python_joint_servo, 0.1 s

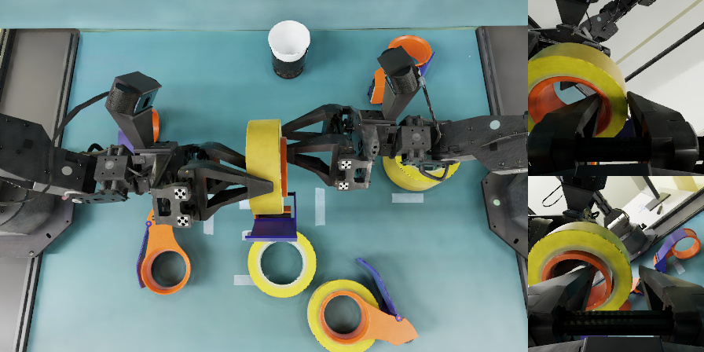R joints -10 -1 50 -10 -50 46, 40 -13 227, 1 100 0, 78 -1 -63, 48. L joints -6 -9 48 -6 -41 -48, -25 17 282, -1 -100 4, -61 4 79, 26. Camera -135 -4 679, 28 4 -96, 1 -100 -4
right.servo_j([-0.170, -0.015, 0.877, -0.179, -0.869, 0.804])
right.gripper.move(0.048)
left.servo_j([-0.108, -0.162, 0.832, -0.112, -0.714, -0.832])
left.gripper.move(0.026)

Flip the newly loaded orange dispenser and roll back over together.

right.servo_j([-0.169, -0.042, 0.901, -0.184, -0.879, 0.804])
left.servo_j([-0.105, -0.187, 0.848, -0.112, -0.724, -0.836])
left.gripper.move(0.000)
